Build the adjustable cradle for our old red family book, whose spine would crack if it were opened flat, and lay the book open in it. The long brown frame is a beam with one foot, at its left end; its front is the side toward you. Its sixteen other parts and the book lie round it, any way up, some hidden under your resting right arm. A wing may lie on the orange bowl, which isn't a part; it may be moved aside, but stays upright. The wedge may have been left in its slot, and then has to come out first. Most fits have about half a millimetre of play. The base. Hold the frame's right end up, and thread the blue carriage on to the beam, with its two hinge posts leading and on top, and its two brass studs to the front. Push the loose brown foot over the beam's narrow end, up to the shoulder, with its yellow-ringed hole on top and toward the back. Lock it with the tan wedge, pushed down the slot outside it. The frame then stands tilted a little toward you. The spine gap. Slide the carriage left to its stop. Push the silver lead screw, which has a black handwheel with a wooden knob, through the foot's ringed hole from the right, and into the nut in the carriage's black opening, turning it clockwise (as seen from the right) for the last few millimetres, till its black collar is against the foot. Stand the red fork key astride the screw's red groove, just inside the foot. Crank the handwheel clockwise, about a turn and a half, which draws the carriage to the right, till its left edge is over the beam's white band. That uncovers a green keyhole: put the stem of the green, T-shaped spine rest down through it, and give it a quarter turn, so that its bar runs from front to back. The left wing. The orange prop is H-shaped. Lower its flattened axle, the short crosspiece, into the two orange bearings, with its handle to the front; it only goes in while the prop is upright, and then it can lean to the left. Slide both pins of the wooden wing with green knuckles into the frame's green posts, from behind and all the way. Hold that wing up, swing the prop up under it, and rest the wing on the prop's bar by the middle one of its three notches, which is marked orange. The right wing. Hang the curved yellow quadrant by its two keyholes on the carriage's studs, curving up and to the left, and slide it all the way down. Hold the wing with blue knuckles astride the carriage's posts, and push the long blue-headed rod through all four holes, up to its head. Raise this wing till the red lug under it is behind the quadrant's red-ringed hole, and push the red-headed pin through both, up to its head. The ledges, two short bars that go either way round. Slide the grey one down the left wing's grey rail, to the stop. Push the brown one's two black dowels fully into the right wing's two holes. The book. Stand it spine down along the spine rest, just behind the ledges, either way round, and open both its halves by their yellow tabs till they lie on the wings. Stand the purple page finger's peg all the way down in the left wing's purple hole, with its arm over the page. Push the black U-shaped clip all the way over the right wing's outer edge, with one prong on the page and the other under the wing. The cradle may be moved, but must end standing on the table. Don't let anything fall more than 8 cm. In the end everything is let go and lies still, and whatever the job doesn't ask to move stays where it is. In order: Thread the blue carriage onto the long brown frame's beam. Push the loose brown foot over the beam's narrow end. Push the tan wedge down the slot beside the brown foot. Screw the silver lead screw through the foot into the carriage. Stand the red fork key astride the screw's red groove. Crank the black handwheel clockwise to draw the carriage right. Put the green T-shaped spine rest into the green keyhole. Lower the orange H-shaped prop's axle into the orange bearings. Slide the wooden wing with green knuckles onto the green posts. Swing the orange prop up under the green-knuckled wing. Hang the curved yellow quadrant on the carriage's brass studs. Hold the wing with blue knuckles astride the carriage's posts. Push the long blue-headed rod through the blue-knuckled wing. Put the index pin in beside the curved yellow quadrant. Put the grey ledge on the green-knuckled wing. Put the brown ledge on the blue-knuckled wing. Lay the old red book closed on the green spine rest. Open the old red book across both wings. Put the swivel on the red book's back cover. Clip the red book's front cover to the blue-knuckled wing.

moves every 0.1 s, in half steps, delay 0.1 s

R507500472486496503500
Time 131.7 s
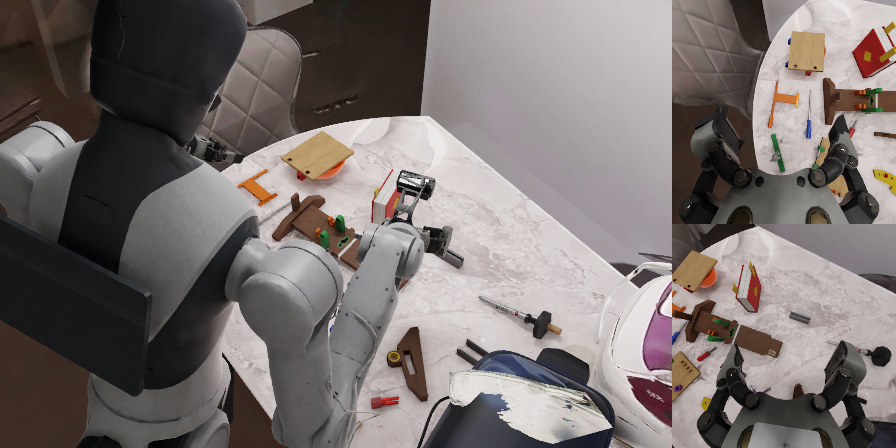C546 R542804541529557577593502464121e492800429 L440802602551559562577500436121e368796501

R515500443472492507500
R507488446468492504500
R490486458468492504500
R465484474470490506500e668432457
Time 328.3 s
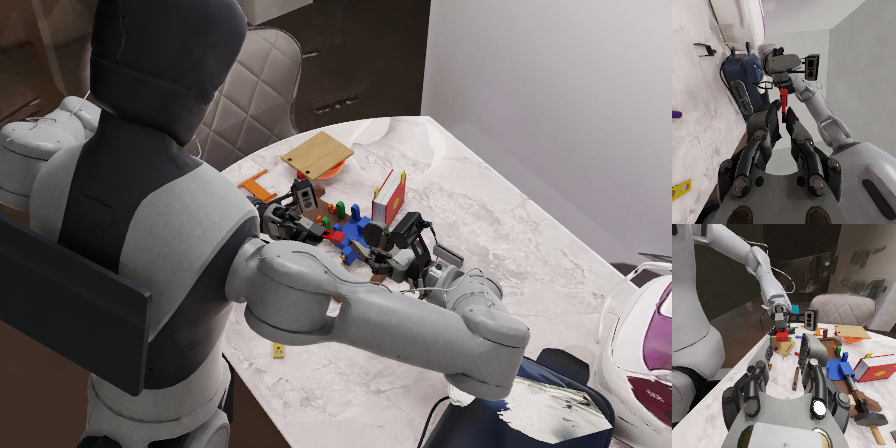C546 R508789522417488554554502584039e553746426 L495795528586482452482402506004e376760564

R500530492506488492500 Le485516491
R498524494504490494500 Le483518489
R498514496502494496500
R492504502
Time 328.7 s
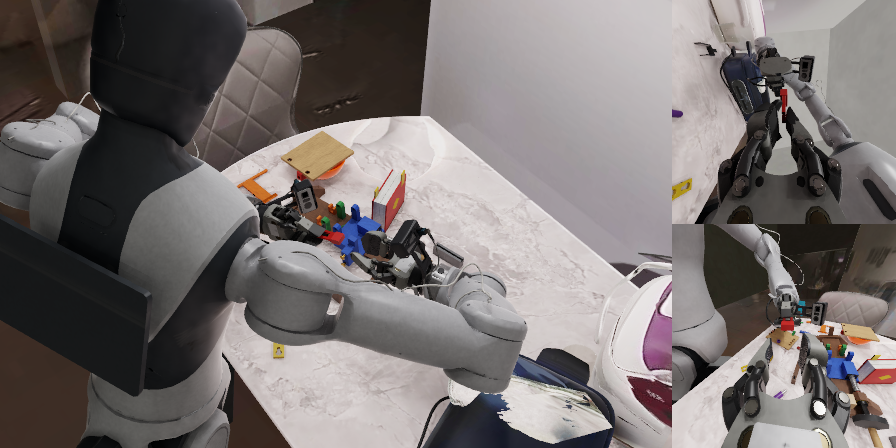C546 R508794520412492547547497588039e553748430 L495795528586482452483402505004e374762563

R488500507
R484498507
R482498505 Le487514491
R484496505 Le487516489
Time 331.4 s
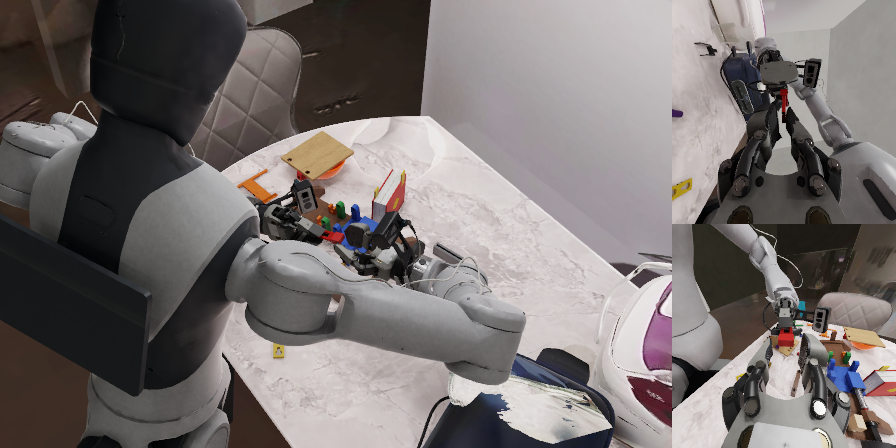C546 R500793525412492547547496588039e553748433 L495795528586482452483402505004e372766560

R492500504
R490500507
R490500507e503492510
R496500502e502490508
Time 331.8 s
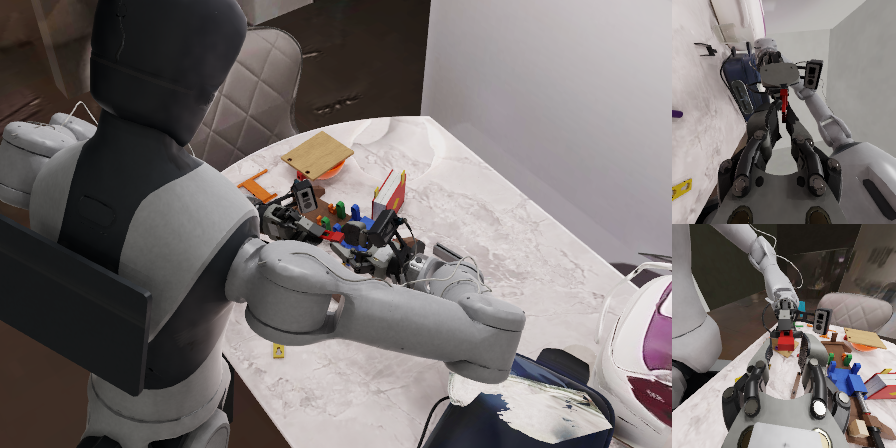C546 R499793526412492547548496588039e553749434 L495795528586482452483402505004e372766560

Le494508494
Le494508494
hold
hold
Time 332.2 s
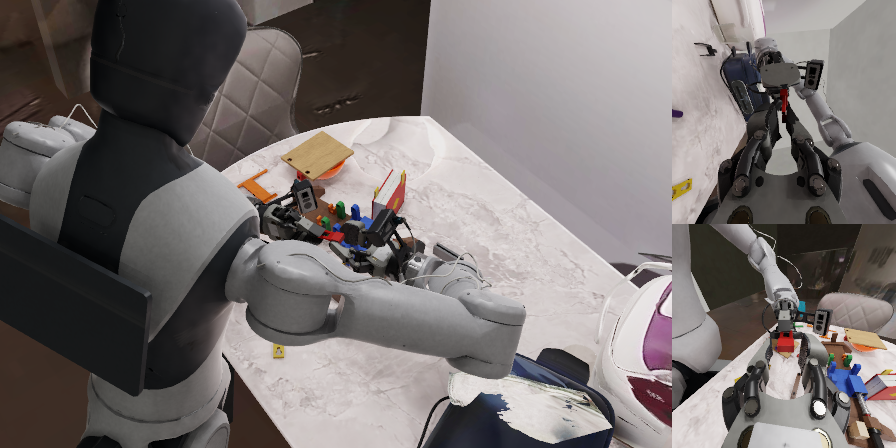C546 R498793526412492547547496588039e554748435 L495795528586482452483402505004e371767559

R500500500500502502461
R500500500500502502461
R498502498500500500475
R500500500500500500477
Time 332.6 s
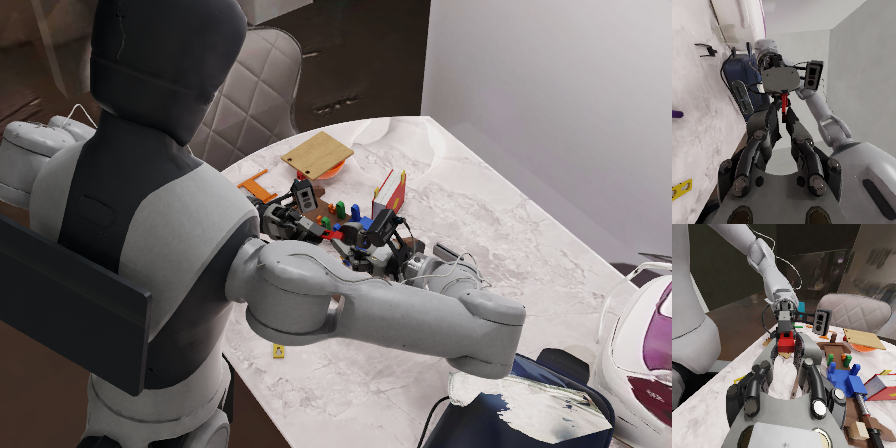C546 R498793527412492547548496588023e554748435 L495795528586482452483402505004e371767559

R500500500500500500477
R500502500500500500477
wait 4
L500500500500500500519
L500500500500500500519
L500500500500500500514
hold
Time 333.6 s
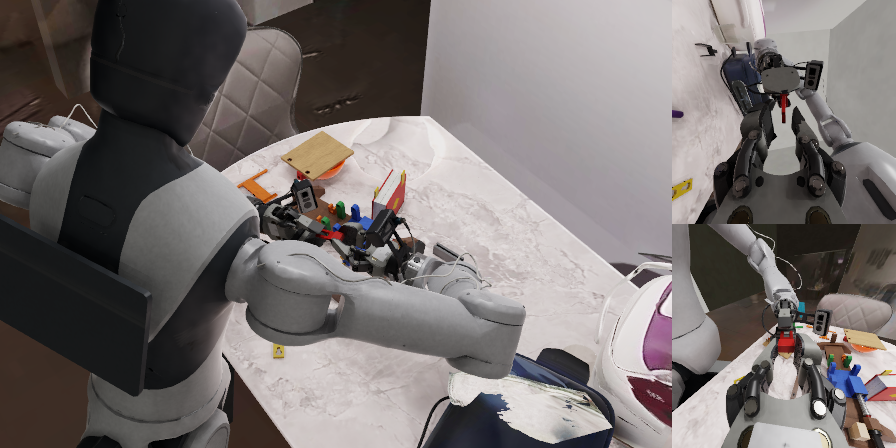C546 R498793527412491547548496588023e554748435 L495795528586482452483402505021e371767559

hold
hold
R513498513491502484490 L483502513
R523496527482506471490 L463506526
R532486534484506467490 L472514534508488502500
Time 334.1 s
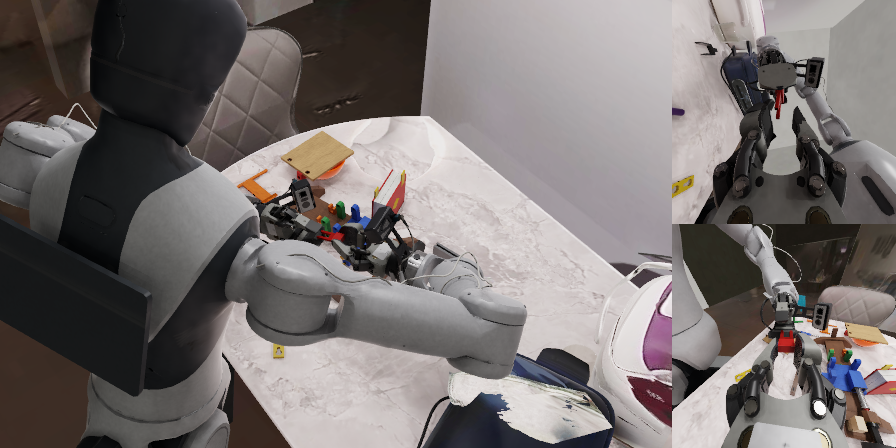C546 R499795528413501549549498587023e554746434 L492795529586482451483402505022e369767559

R532490532484506467490 L489522529516478503500
R530498534484506467490 L507522518520476503500e473510485
R528500535486504467490 L519522513522474505500e481516483
R528504535484504467490 L525514513522472503500
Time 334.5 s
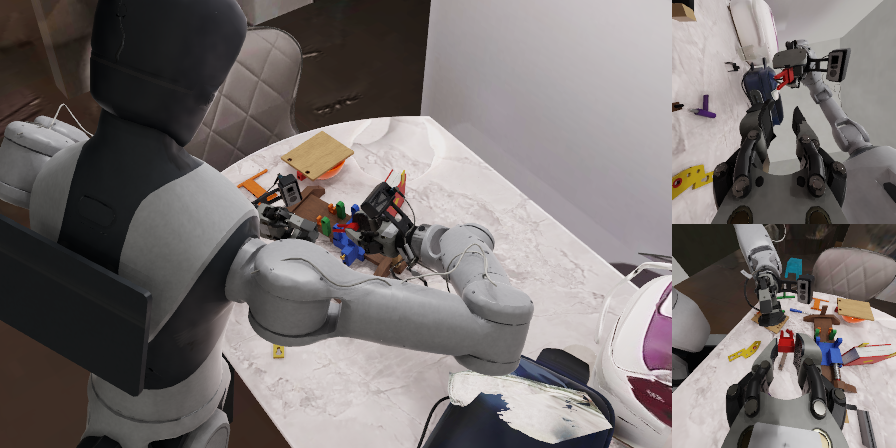C546 R506796535419529551552497585023e555740433 L492800534592491463486402490022e364767558

R526506535484504467490 L523514511524474501500
R524510533484504467490 L522516509524474501500
R524514535482504467490 L524516509522474503500
R522514535482502467490 L526514507522474503500
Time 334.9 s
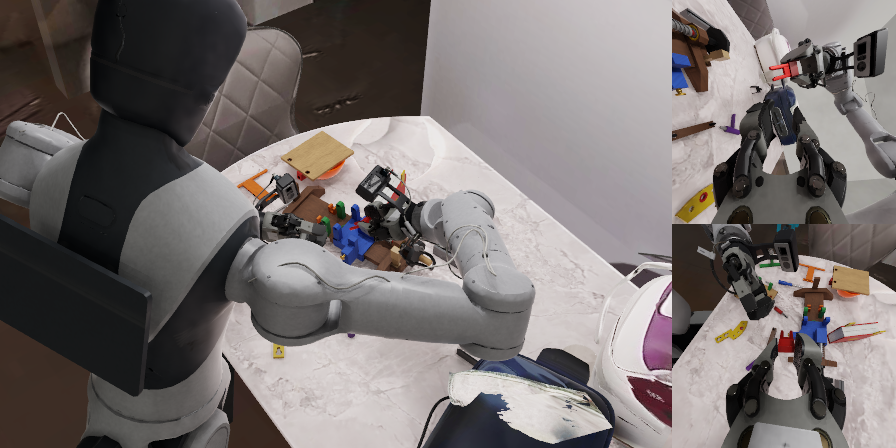C546 R513800542432555548555495583023e556736437 L496805537598498482492405469022e363770555

R524516537484504467490 L526514509524472501500
R526518537484504467490 L524516507522474501500
R526522535482504467490 L524518507522474503500
R526524535482504467490 L524520507522474503500e525536471
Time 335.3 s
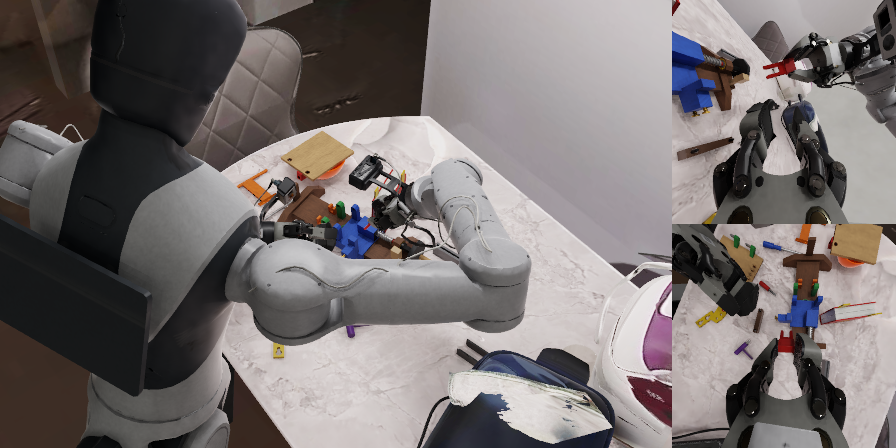C546 R519805549450576542557493582023e555732447 L502809540600502502502412452022e367774552

R526526535482504467490 L524520507522474503500e528538466
R526532535482504465490e482476575 L514512507512484501500
R524534535482504467490 L506502502
R513520521489502481490 L500500506
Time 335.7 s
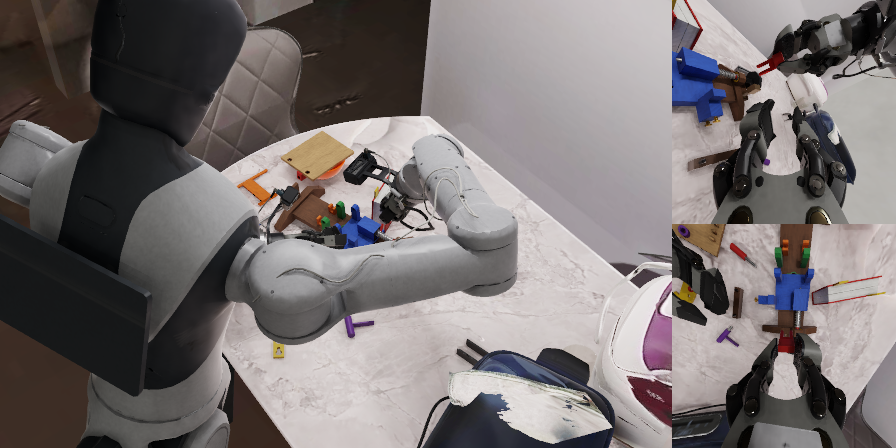C546 R526811555472590532558489581023e553728460 L505812541599503515511419442022e371779547

R509520518491500486490 L500498504
R515528515491502484490 L500498504
R511530515491502484490 L500498504
R509526510491500488490 L500498504
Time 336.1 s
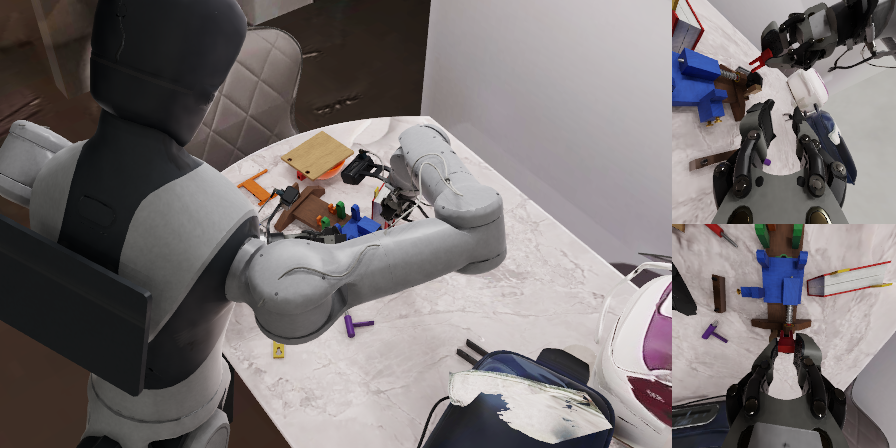C546 R529816559483595527558488580023e550728469 L505812541599503515511419442022e371779547

R504516506496500492490
R502516500
R502516498
R500518500
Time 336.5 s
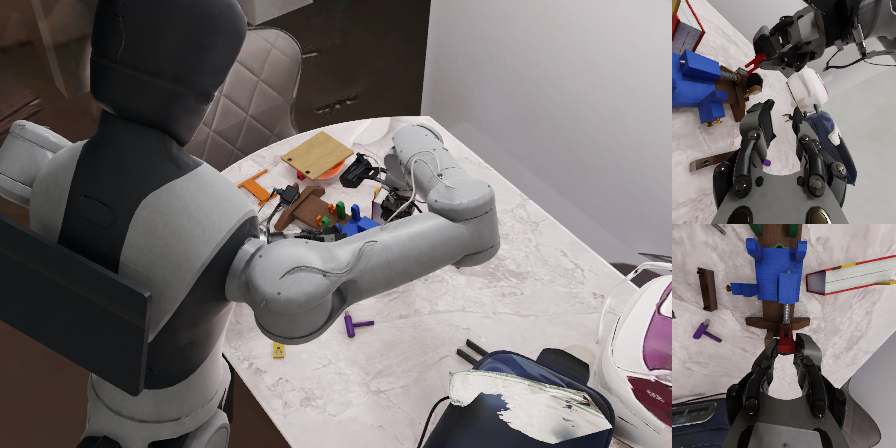C546 R530819560488596524558487581023e548728473 L505812541599502516511419442022e371779547

R500516502
R500516500
R502516500
R500512498
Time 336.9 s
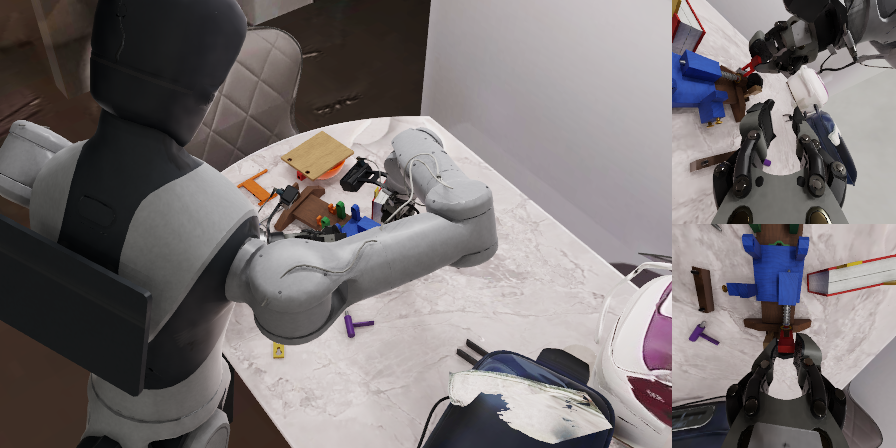C546 R530822561488596524558487581023e548730473 L505812541599502516511419442022e371779547

R500506498
hold
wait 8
R498502500500502500490
R498506502
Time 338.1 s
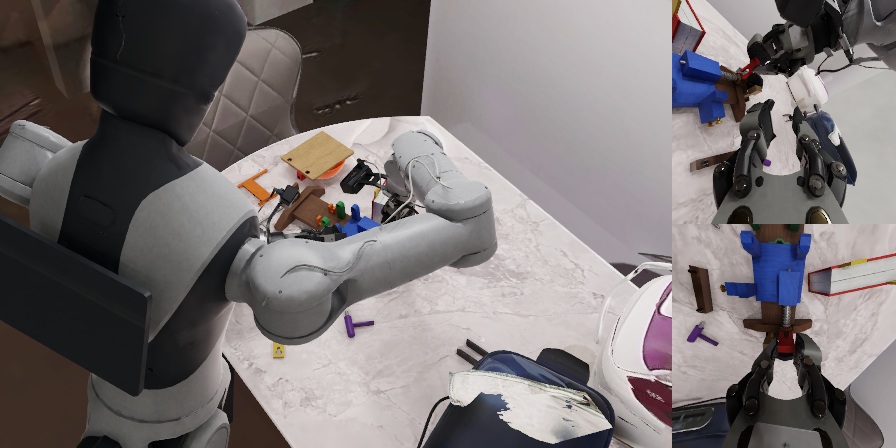C546 R530823561488596524558487580023e547730474 L505812541599502516511419442022e371779547

R498514500
R502518500
R502512500
R502506500
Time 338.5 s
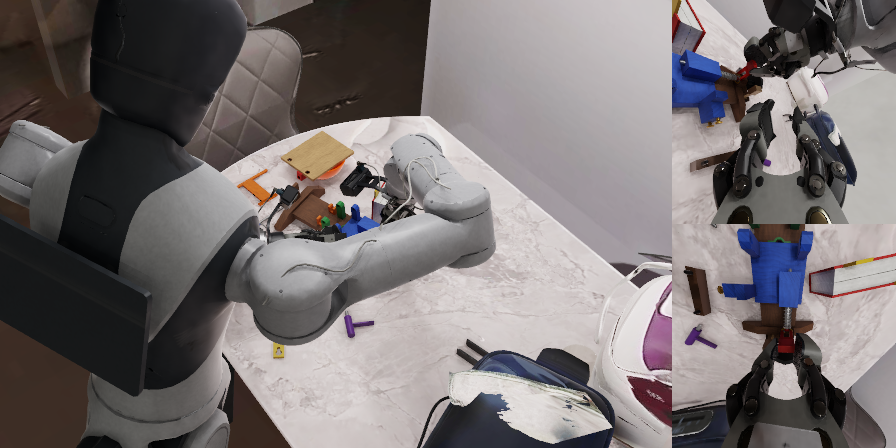C546 R530826561488596524558487580023e547731474 L505812541599502516511419442022e371779547

R502506502
R502508502
R500508502
R500508500
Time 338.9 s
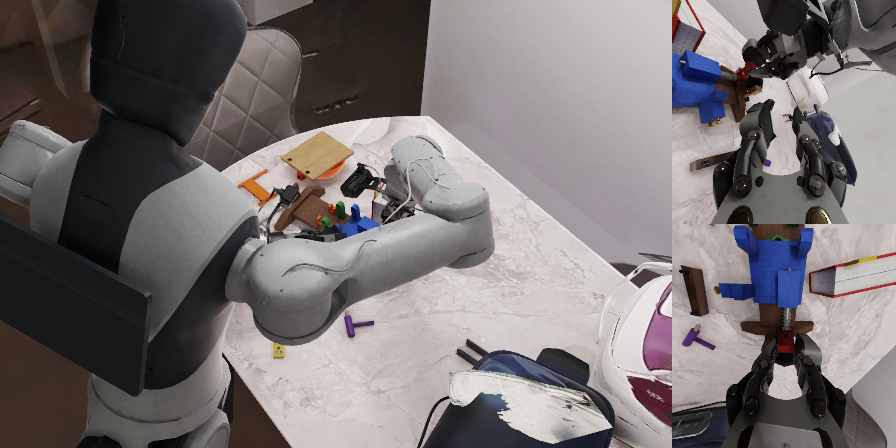C546 R530827561488596524558487580023e547732475 L505812541599502516511419442022e371779547

R500508498
R502508498
R502506500
R502508500500502498490
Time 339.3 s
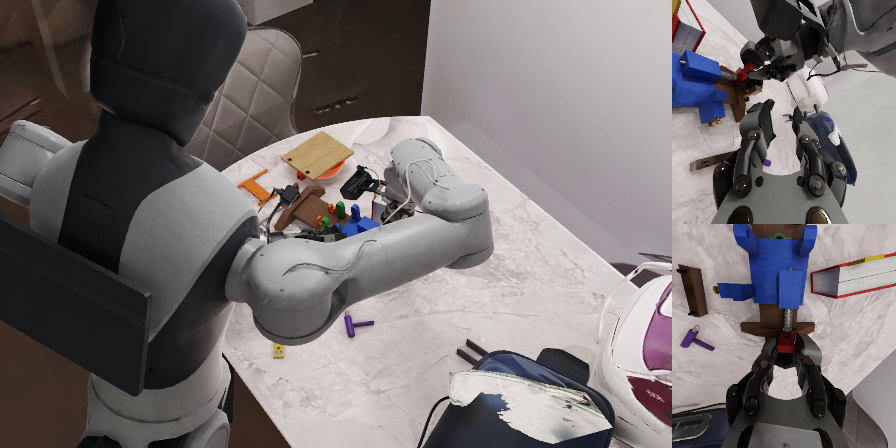C546 R530828561488596524558487580023e547733475 L505812541599502516511419442022e371779547

R502508500
R502506500
hold
hold
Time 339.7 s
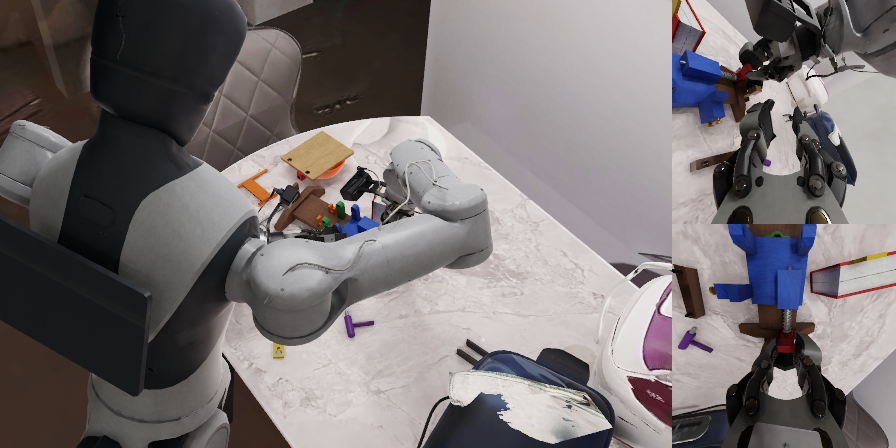C546 R530829561489596524559487580023e546733476 L505812541599502516511419442022e371779547

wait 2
R502502498
R502504496498500500490
R502508498
R504512498
R502512498
R502512498
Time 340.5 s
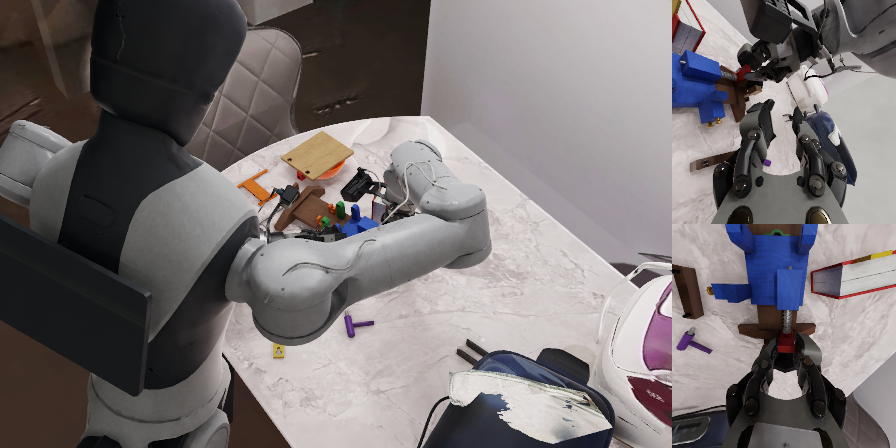C546 R530830562489596524559487580023e546734476 L505812541599502516511419442022e371779547

R502514498
R500514498
R502514498
R502514498
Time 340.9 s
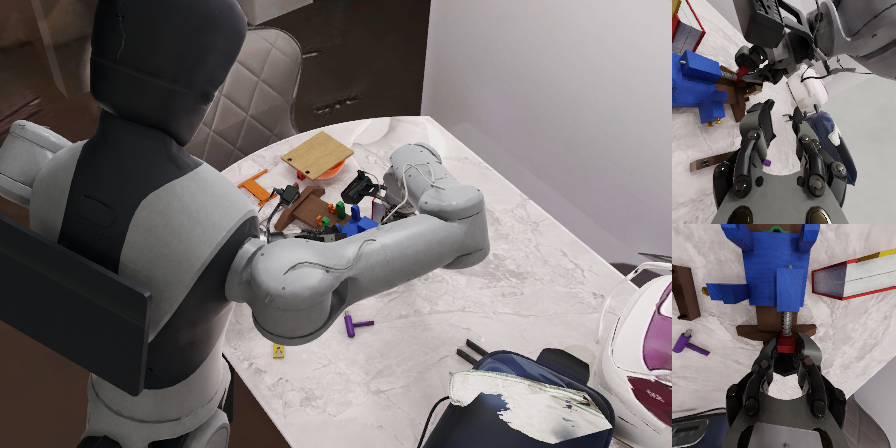C546 R531832562489596524559487580023e546735477 L505812541599502516511419442022e371779547

R502508498
R502506496
R502506496
R500506496
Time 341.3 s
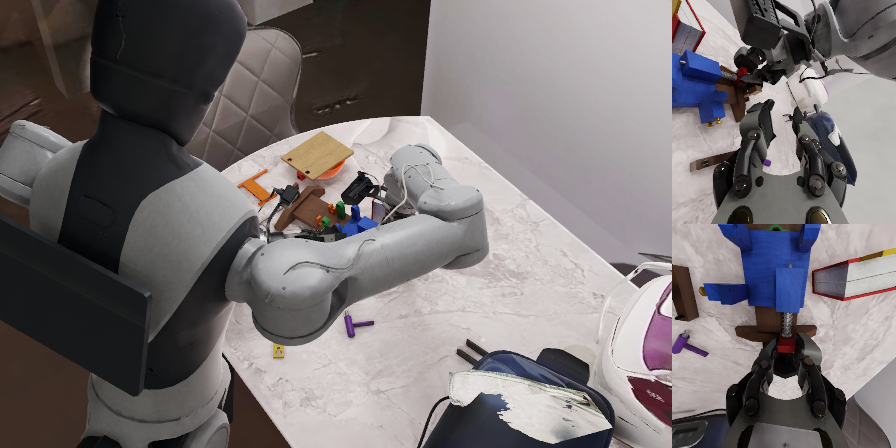C546 R531833562489596524559487580023e545735477 L505812541599502516511419442022e371779547

R500506496
R502506496
R502506496
R500506496
R500506496
R502506496
R502506496
R502506496
R500506496
R500502498500500500518
R500500500500500500518
R500500500500500500514
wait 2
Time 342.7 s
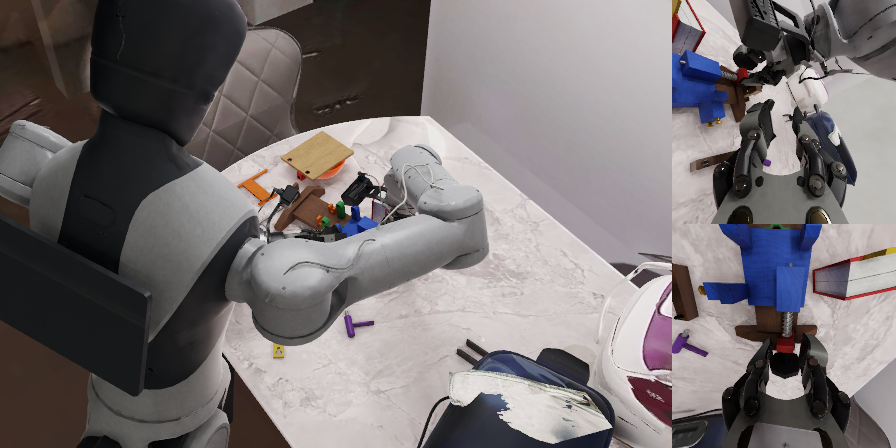C546 R531833562489597524558487580039e545735477 L505812541599502516511419442022e371779547

hold
R500488498
R502480496
R504476496
R504478498
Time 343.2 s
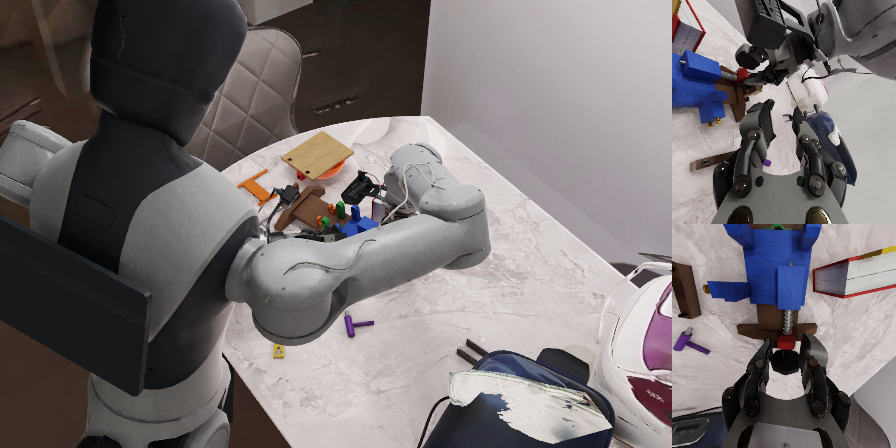C546 R531832561489597523559487580039e546734476 L505812541599502516511419442022e371779547

R502480498
R500482498
R500482498
R502482498
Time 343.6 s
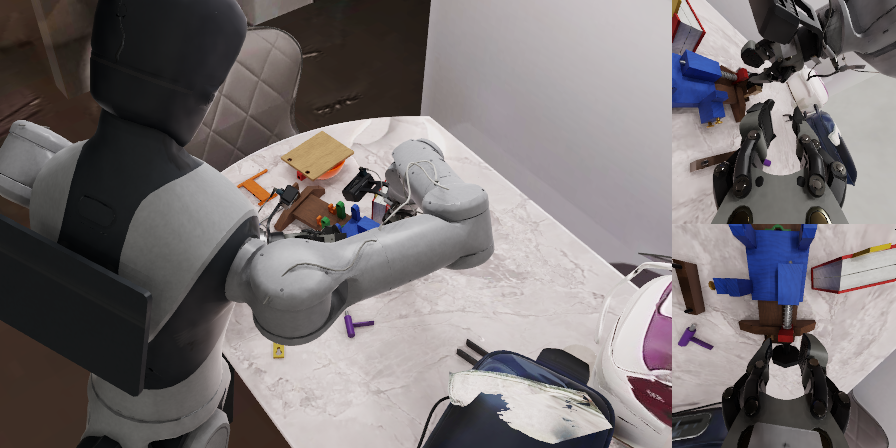C546 R531829560489597524559487580039e547733475 L505812541599502516511419442022e371779547

R502486498
R500492500
R498496500
R500496502
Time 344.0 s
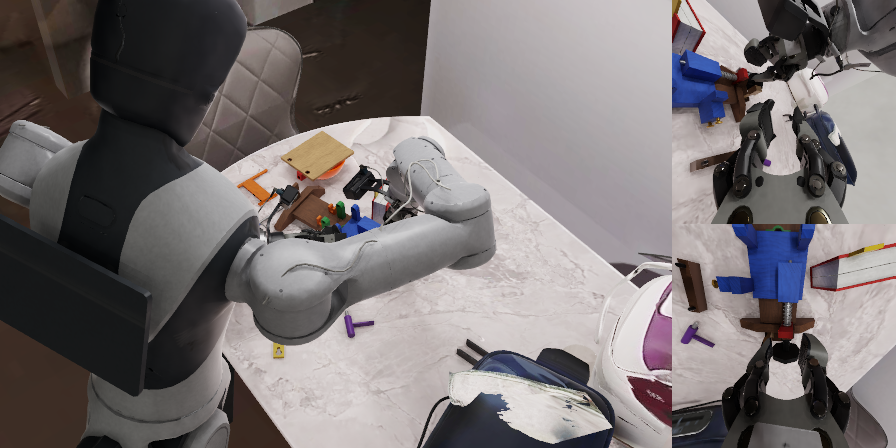C546 R532827560489597524559487580039e547732474 L505812541599502516511419442022e371779547

R500496502
R500496502
R500496502
R500496502
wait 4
R515484479508498504493 L498504492510502503478
R532470460516496505493 L497506484520506507478
R543464450520498505495 L497506480522508509490
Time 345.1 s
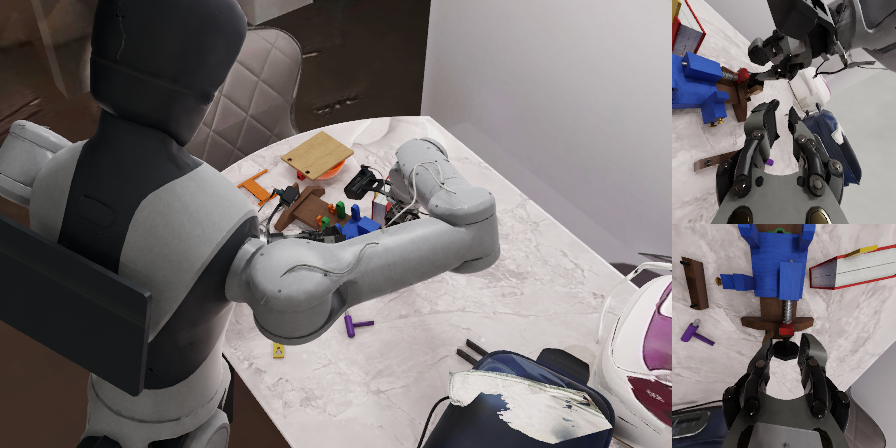C546 R533824558487595528557484580035e549731469 L505812541599503515512422438005e371779548

R547478447526496509500 L497508480527510513500
R551492447533492512500 L497510476533512514500
R553512449533494512500 L499510480535512514500
R548528451533496512500 L501512482533512514500
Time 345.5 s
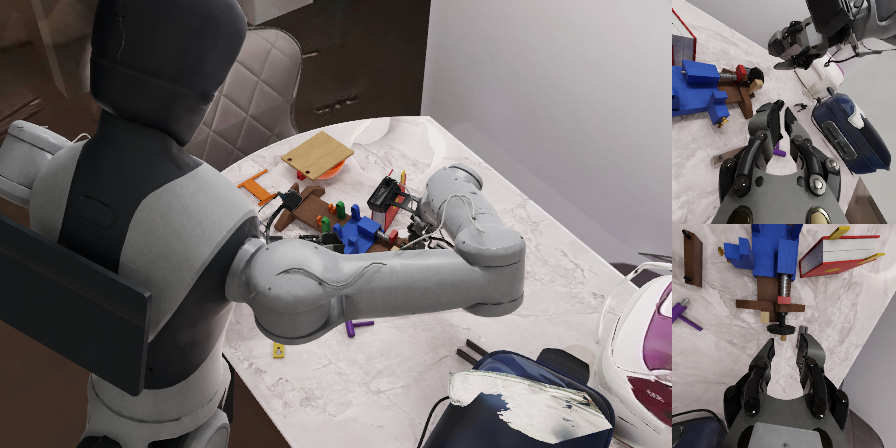C546 R542819550479586547554470579032e555732449 L505815537599510510514439422000e372776551

R540544462533494512500e499540438 L503510488533512514500e507488512
R542556468531494512500 L503510490535512514500e509488512
R531568484525496511500 L506506496531508512500
R522578497520496507500 L508506494529508513500
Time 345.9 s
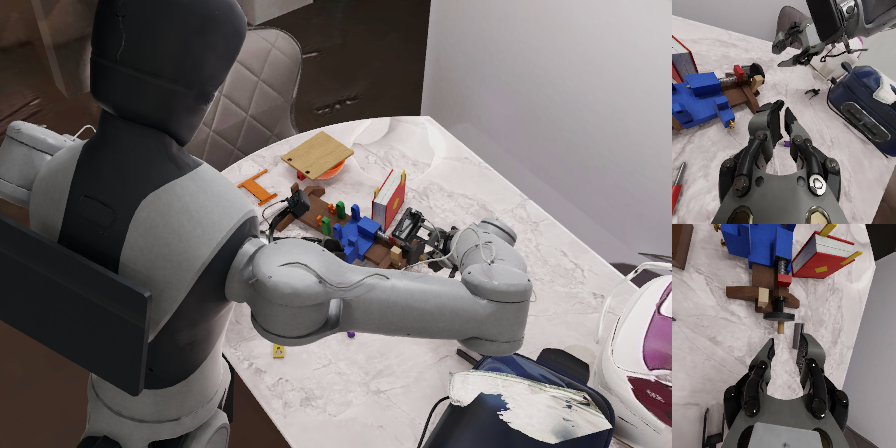C546 R550826546470569566553455572032e555739439 L505818535598519506513461409000e373774554

R504570502514496505500 L506504492522508509500
R494558506504498504500 L508506494524510509500
R485542519 L508510498531512514500
R487524517 L512510501535512514500
